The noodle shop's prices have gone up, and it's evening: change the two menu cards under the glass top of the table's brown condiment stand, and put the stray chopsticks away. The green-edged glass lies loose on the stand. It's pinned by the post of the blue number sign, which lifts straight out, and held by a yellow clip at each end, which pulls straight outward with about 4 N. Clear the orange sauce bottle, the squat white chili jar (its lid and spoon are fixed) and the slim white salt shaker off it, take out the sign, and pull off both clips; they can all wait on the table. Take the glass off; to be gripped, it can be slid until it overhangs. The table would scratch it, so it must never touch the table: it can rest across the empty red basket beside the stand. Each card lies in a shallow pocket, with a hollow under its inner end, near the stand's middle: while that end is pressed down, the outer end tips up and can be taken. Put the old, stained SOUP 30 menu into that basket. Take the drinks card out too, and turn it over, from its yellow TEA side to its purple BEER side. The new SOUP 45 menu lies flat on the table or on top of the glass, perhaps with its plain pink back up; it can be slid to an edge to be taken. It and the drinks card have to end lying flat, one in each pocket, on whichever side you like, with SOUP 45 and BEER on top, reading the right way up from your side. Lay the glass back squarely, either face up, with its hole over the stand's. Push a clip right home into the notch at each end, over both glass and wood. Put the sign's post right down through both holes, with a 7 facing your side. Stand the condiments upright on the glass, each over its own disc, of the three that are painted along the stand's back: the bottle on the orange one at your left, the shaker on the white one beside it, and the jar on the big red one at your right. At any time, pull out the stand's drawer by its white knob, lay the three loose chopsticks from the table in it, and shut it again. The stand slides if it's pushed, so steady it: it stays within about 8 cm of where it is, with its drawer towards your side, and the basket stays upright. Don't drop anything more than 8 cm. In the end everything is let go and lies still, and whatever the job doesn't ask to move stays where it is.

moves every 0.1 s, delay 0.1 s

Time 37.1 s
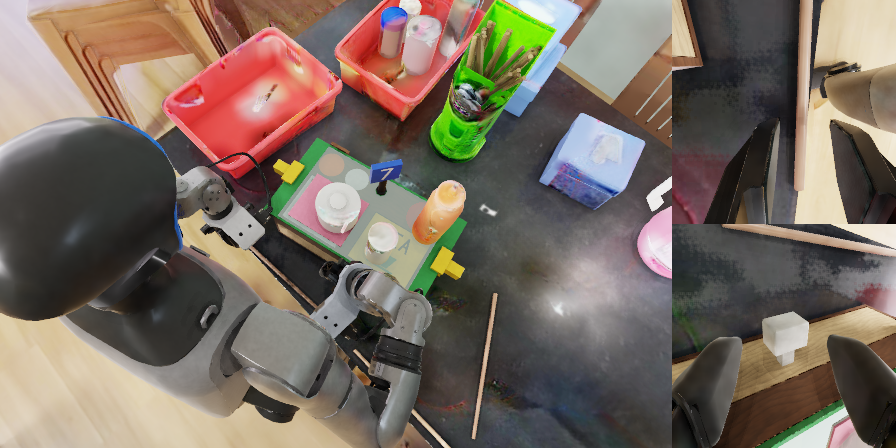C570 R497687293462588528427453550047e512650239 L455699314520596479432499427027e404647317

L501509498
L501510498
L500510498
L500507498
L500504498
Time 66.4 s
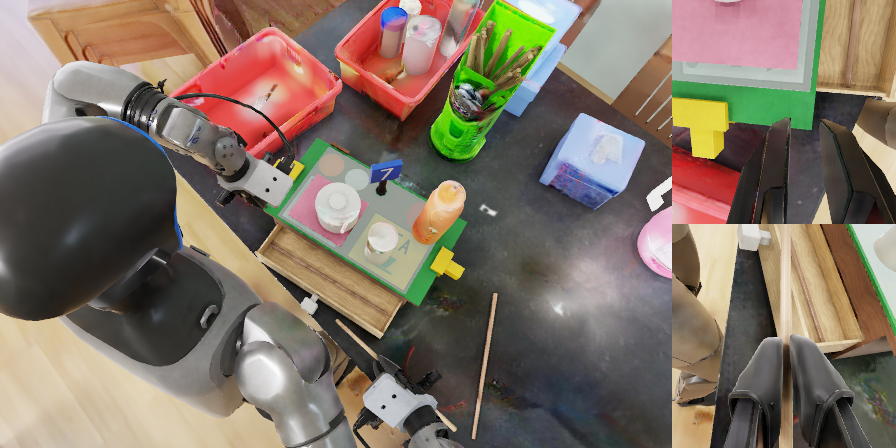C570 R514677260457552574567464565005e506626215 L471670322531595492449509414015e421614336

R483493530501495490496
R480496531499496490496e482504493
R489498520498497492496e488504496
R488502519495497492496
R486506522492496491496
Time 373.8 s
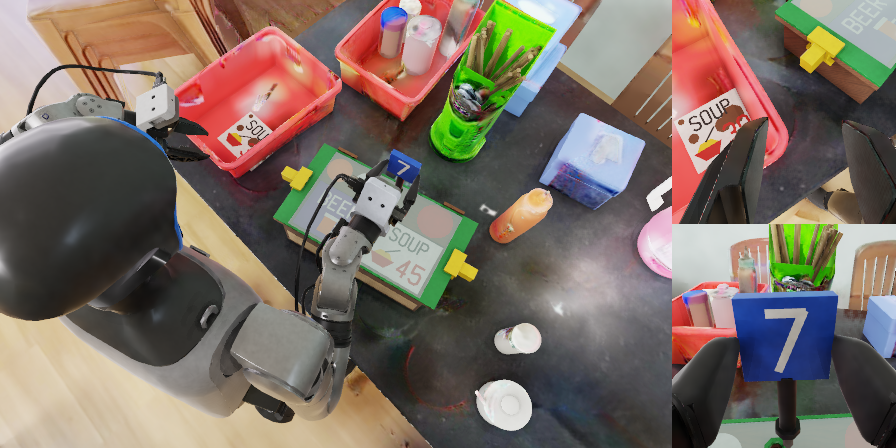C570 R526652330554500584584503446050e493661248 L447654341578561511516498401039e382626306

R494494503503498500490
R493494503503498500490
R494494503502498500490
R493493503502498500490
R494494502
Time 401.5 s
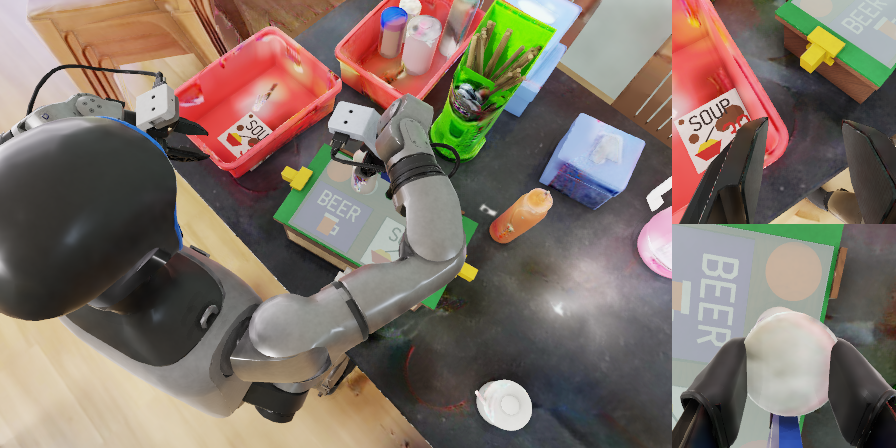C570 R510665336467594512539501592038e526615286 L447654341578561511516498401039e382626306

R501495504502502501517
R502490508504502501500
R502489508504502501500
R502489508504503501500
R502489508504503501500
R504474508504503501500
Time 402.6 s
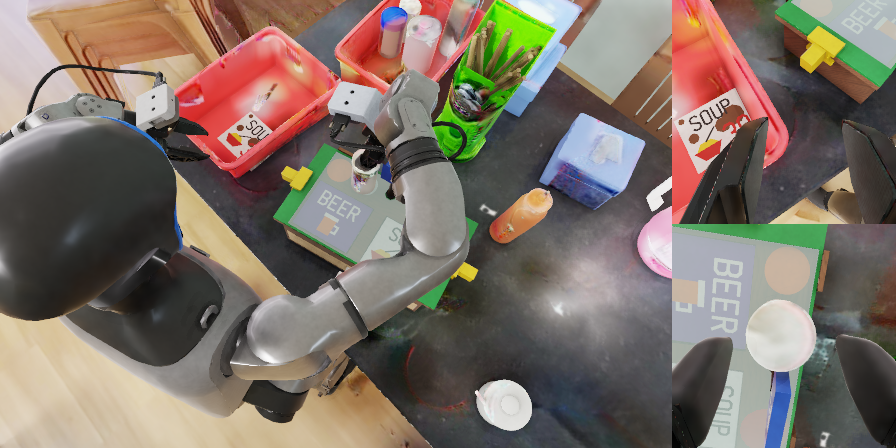C570 R511652337471595512543501590057e524608287 L447654341578561511516498401040e382626306

R508469517503525495505
R514469515504526494505
R520471511506526494505e490478502
R522471509507526494500e492478500
R524475503508525495500
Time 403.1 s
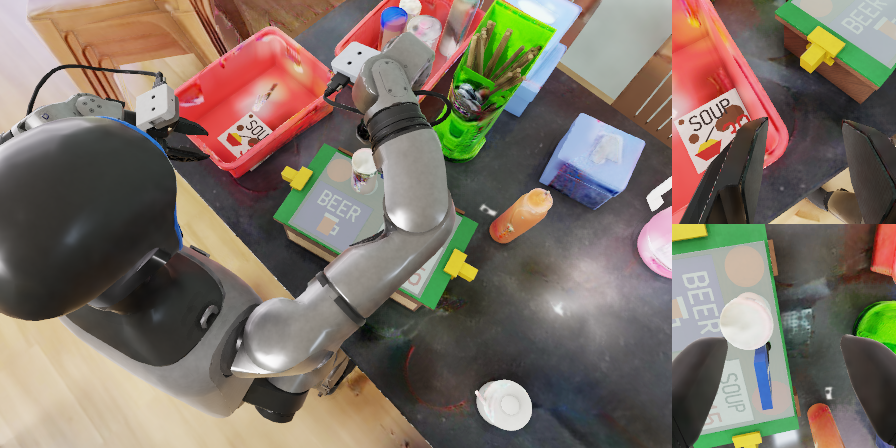C570 R516641342488597521569493572063e520601291 L447654341578561511516498401040e382626306

R528478500509525495500
R531479496512523495505
R534479494513523495505
R535481491515521496505
R535485490515520496500
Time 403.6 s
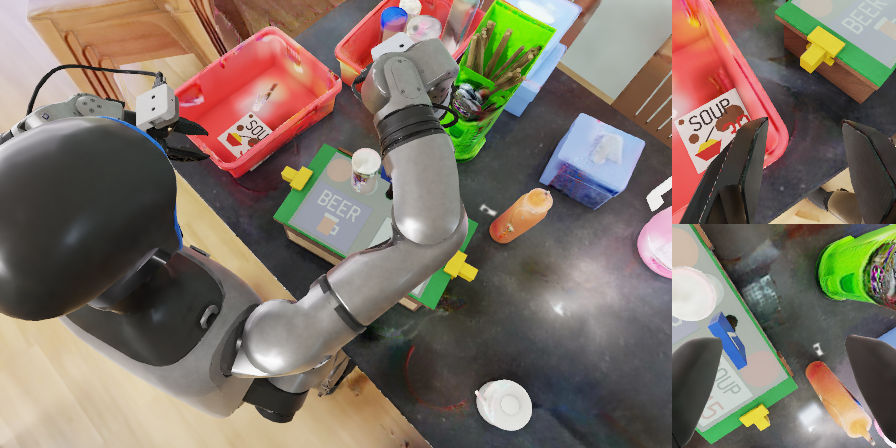C570 R530636339508594532587478544069e522598287 L447654341578561511516498401040e382626306

R523487494512513498500
R521488494513512499500
R527489491516514499500
R524490491514512499500
R522488493516511499505
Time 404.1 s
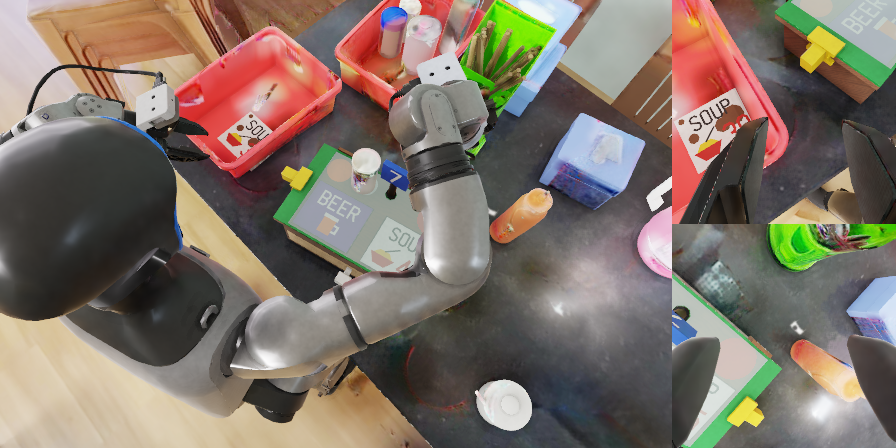C570 R543637333522589541593468520070e528603279 L447654341578561511516498401040e382626306

R527490491518512499505
R525492490516511500500e509510477
R524489492519511500500e508510474
R526493490521511501500
R520495493517509502500
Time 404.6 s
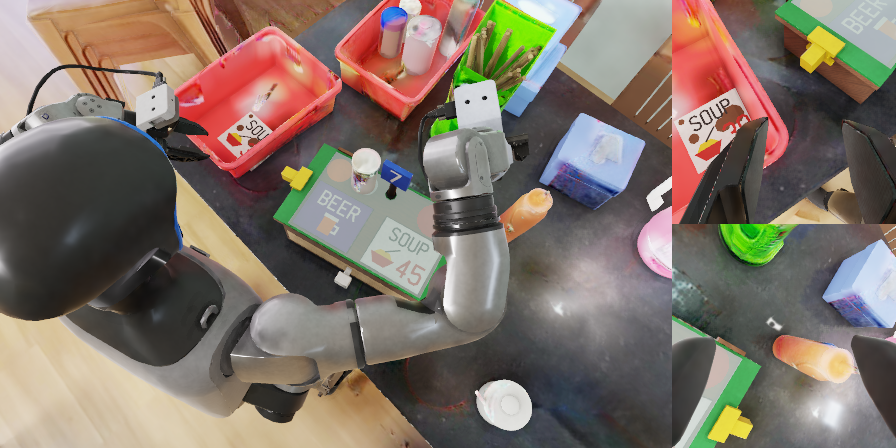C570 R554641326532581550593464499075e532610269 L447654341578561511516498401040e382626306

R521488495520509501500
R525492492522511501500
R521495491518509502500
R521489496522509501500
R525492493524511501500
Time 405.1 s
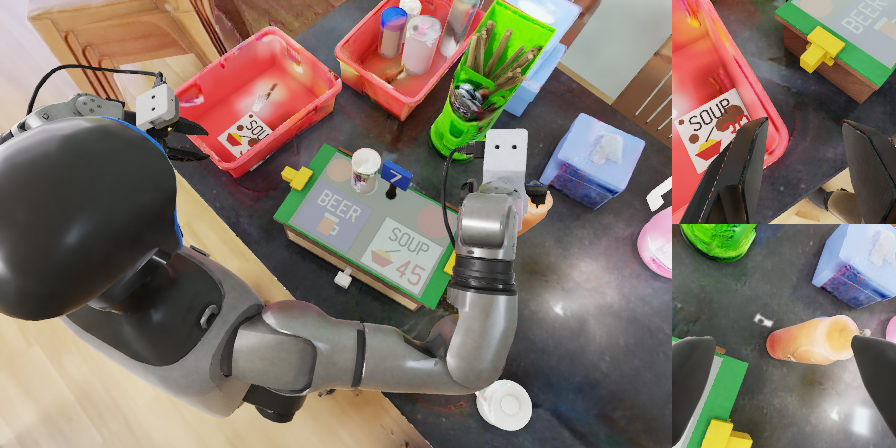C570 R563648319537572558593469479075e533619256 L447654341578561511516498401040e382626306

R521493493519510501500
R519489497522509501500
R520495495522510502500e493514481
R518498492517509502500
R517491497518509501500
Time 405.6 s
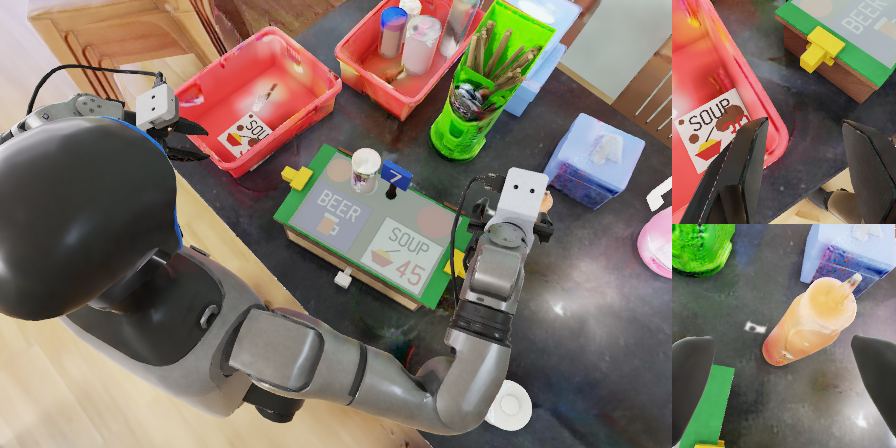C570 R569656313542561567590481461075e530627246 L447654341578561511516498401040e382626306

R515496497517508502500
R514501494515508503500
R515495495512507500500
R514494495510506499500
R513494496509506500500
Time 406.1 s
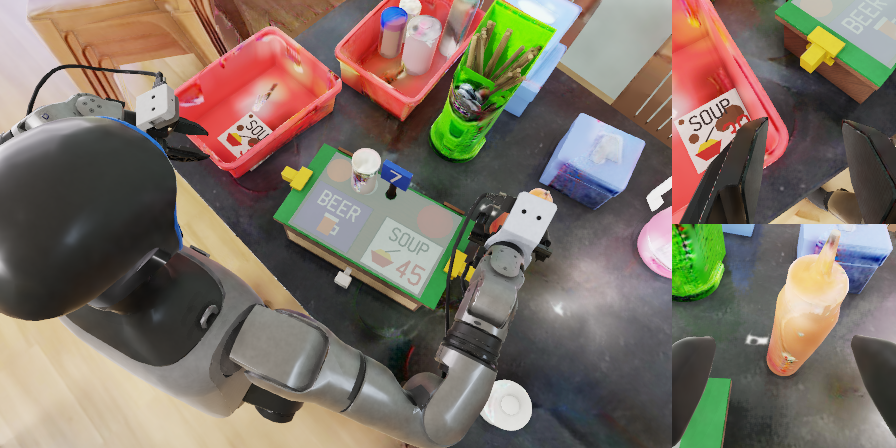C570 R571661311545552573587494451075e527633242 L447654341578561511516498401040e382626306

R512495496508505500500
R511494496507505500500
R511495495507505499500
R510495496507505499500
R511494496506504499500
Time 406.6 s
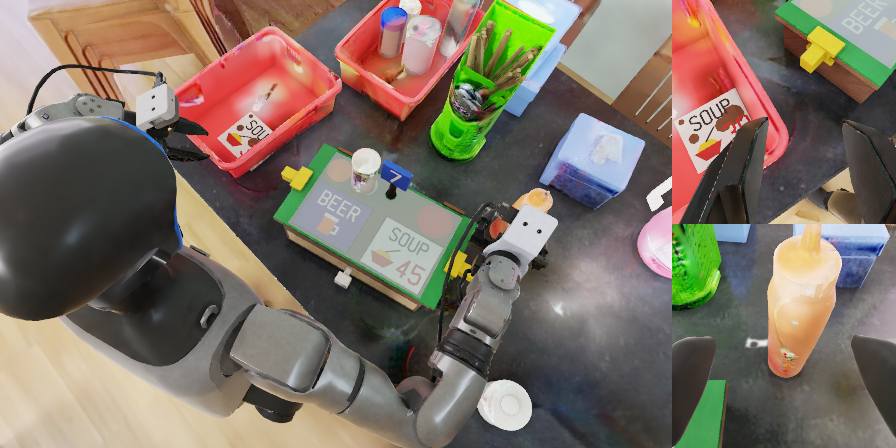C570 R572665310547547574584500446075e525636241 L447654341578561511516498401040e382626306

R510491497504503499500
R510489497503503498500
R508489498502502498500
R508489498502502498500
R508489498502502498500
R508489498502502498500
R508489498502502498500
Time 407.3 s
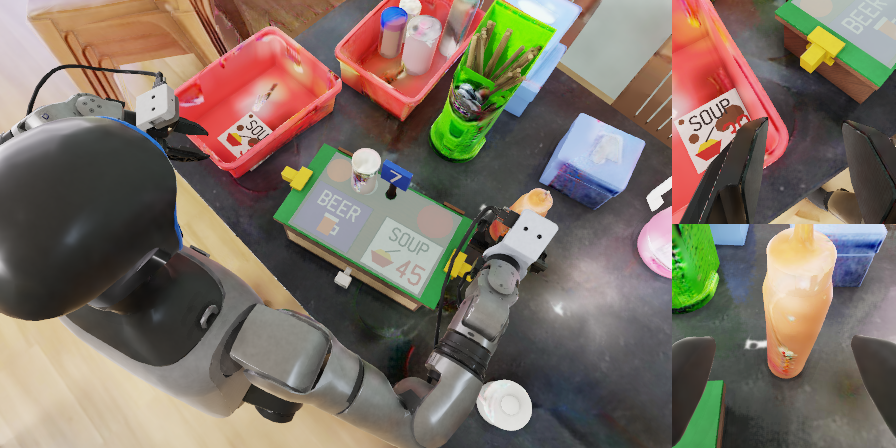C570 R573665310548546575584502445075e524638241 L447654341578561511516498401040e382626306

R507492498502502499500
R506493498
R506493498
R505493499
R505493499
R505493499
R505493499
R505493499
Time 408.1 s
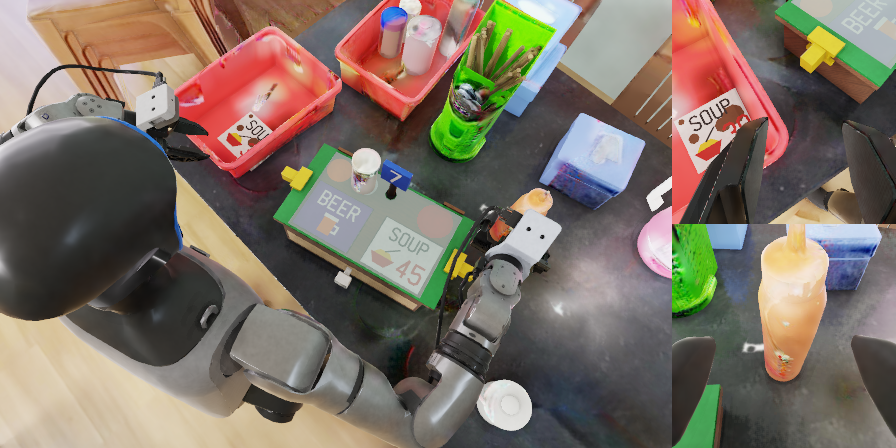C570 R574664310549545575583502445075e524637241 L447654341578561511516498401040e382626306

R504495499
R503497499
R501498500
R501498500
R501498500
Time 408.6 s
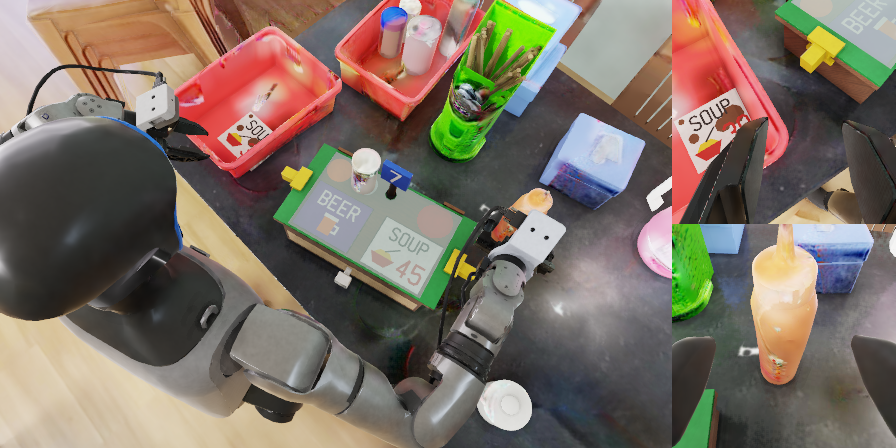C570 R575663309550544575583502444075e525637242 L447654341578561511516498401040e382626306

R500498501
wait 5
R506506510
R511511518502500500500
R511514515
R509518509
R508515510
R508513511
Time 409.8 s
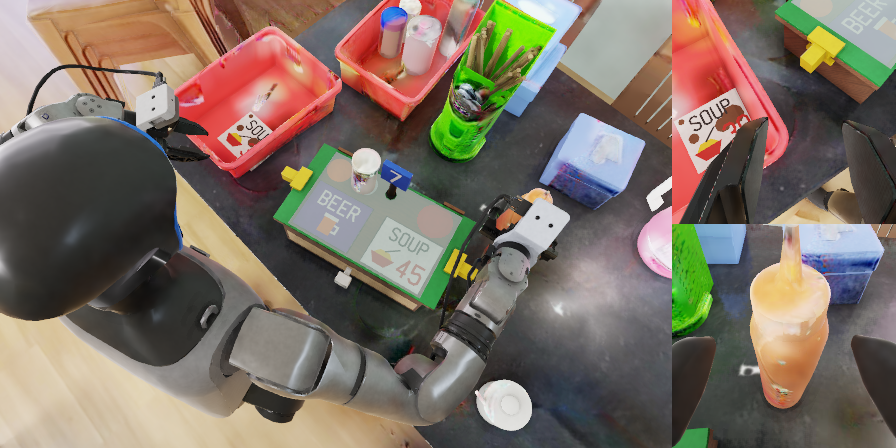C570 R579665316550541576582504444075e526639249 L447654341578561511516498401040e382626306

R506512507
R504511505
R503509506
R503508507
R503507507
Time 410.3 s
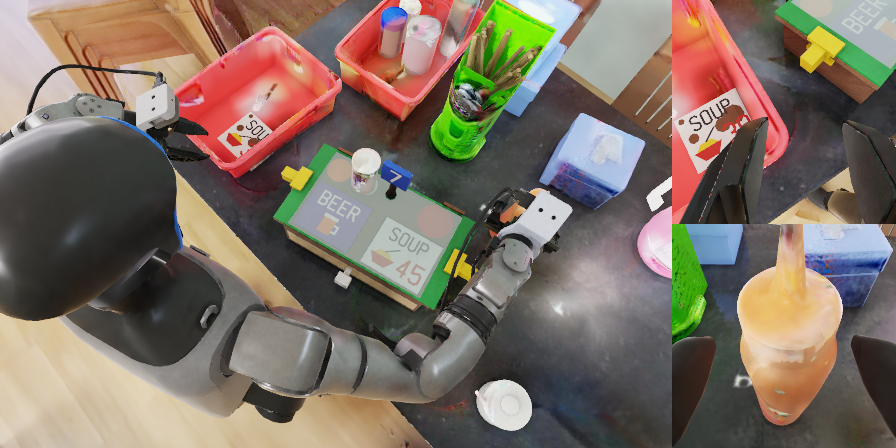C570 R582668319550542576582504443075e527639255 L447654341578561511516498401040e382626306

R502507507
R502508507
R500506505499498500460
R499505502499498499460
R498504501499498499464
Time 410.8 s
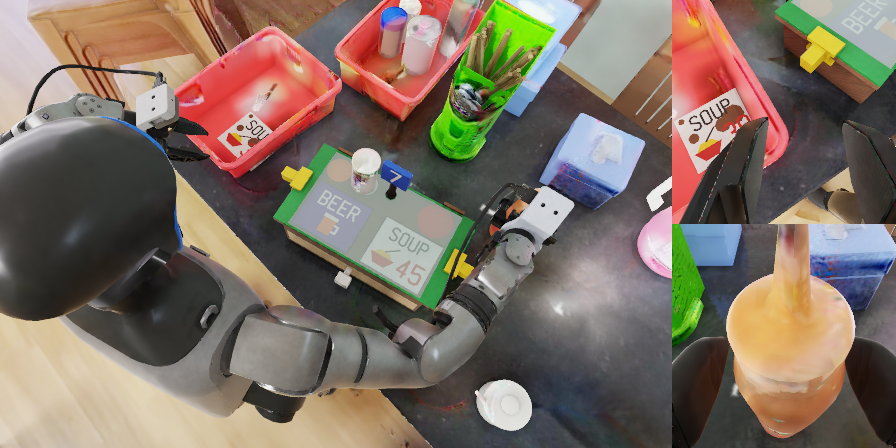C570 R583670322550542576582504443052e527639259 L447654341578561511516498401040e382626306

R498502502499499499483
R498503502499499499486
R498503502499499500486
R498503502499499500486
R498503502
R498503502
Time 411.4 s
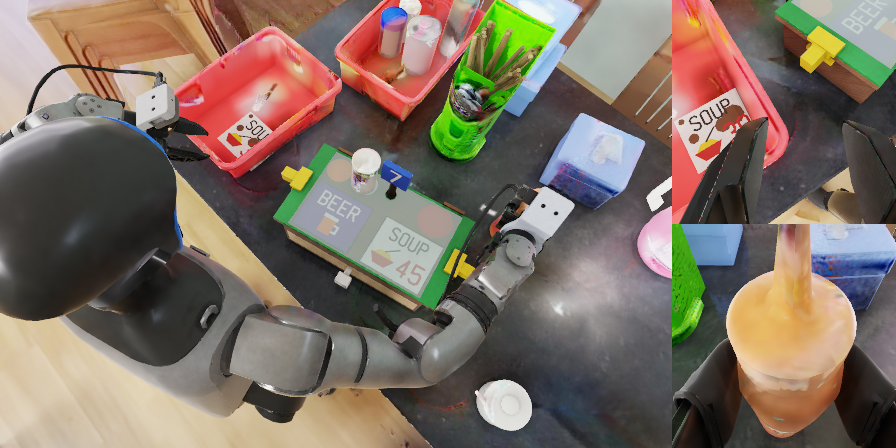C570 R583670322550542576583504444039e527639259 L447654341578561511516498401040e382626306

R497503502
R497502501
R497503501
R497503501
R498502501
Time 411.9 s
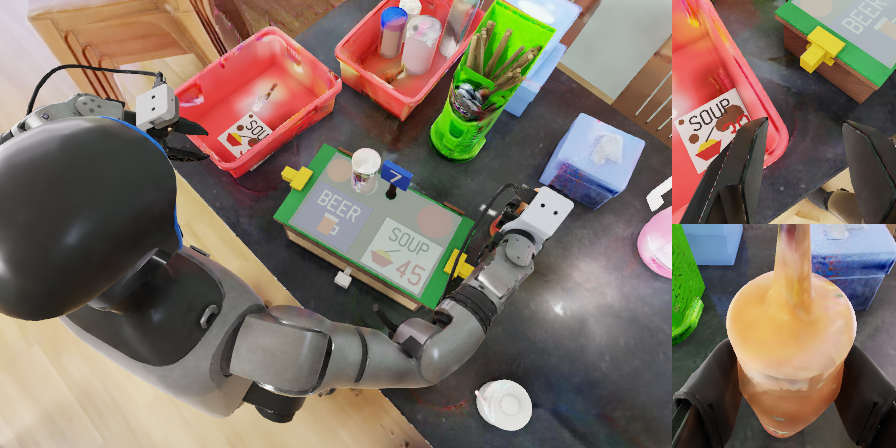C570 R583670322550542576583504444039e527639259 L447654341578561511516498401040e382626306

R498502501
R498503501
R498502501
R498502501
R498503501
R498503501
R496487503499498499490
R495472504
R481458516502491499490
R470448529506485498490
R458451536506481498490
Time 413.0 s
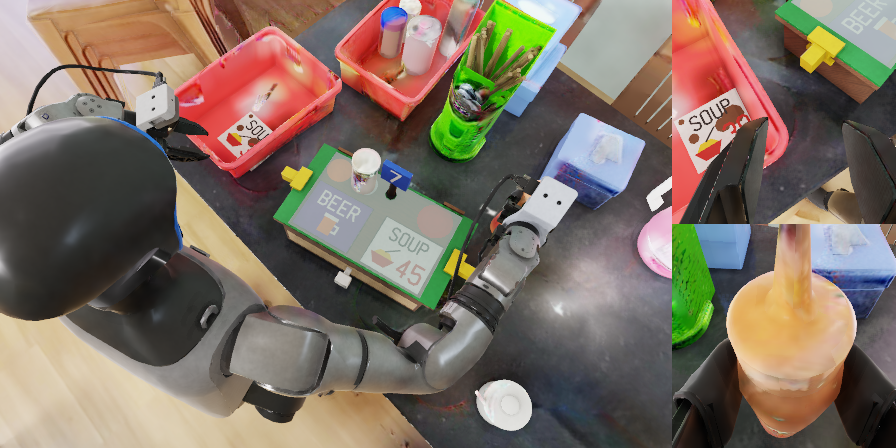C570 R580662324546543578586502448039e528636257 L447654341578561511516498401040e382626306

R453454538505481498490
R457462533504483497490
R462470527503486497490
R467475523502488498490
R476480517502492498490
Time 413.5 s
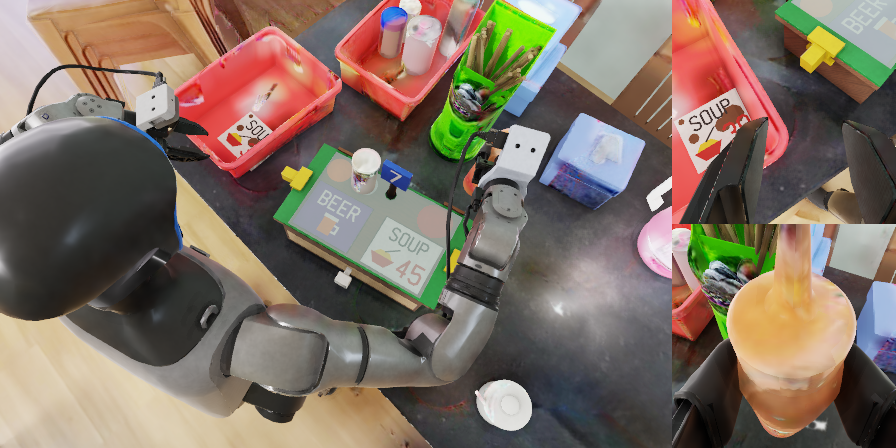C570 R563647338526539588596502471039e530632260 L447654341578561511516498401040e382626306

R475481517503492498490
R472481518502491498490
R465477523503489499490
R473482517503491499490
R472486516502491500490
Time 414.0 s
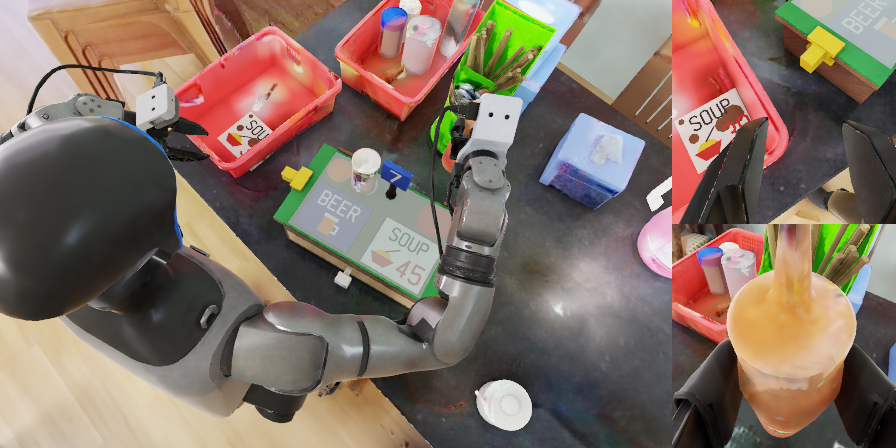C570 R551640345515538591599500484039e531630264 L447654341578561511516498401040e382626306

R469485518502491499490
R461480522503489499490
R471485515503492499490
R471488514502491499490
R467487515502490499490
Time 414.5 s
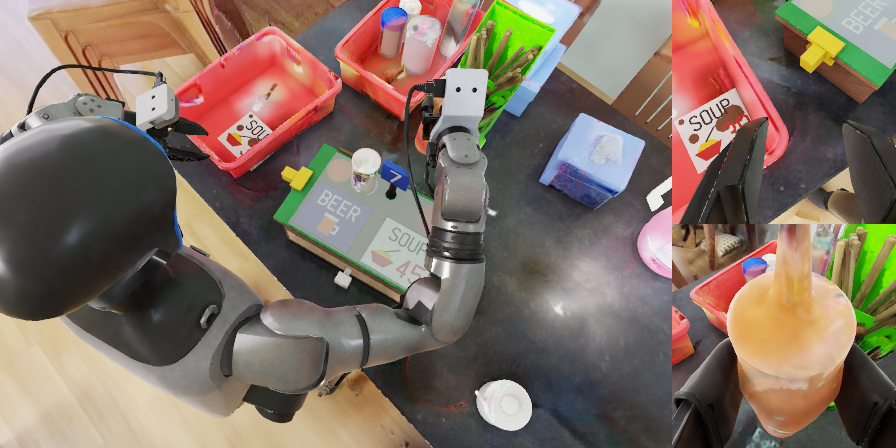C570 R539637352504538593600500496039e530629270 L447654341578561511516498401040e382626306

R459483519502488499490
R469487513502491499490
R469490511501491499490
R465491511501490499490
R456488513502487500490
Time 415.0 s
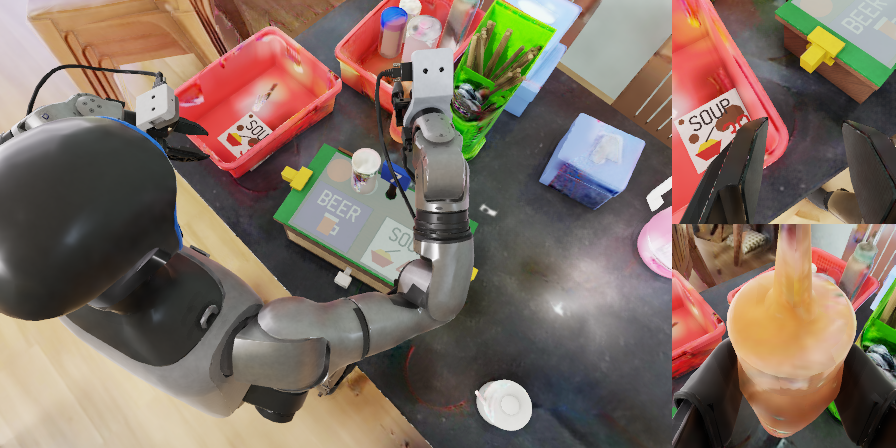C570 R526634357492539592600498510039e528628276 L447654341578561511516498401040e382626306

R467489509502490500490
R467493504501489500490
R462496501500487500490
R452497500500484500490
R466495501501488500490
